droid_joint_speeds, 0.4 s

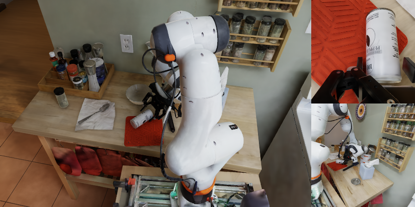R joints 30 19 -17 -137 61 123 -1, 382 225 30, -30 61 -73, 65 69 31, 66. Camera -449 115 964, 70 5 -71, 8 -100 0

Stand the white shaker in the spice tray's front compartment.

[0.00, 0.00, 0.00, -0.01, 0.01, 0.00, -0.01, 0.76]
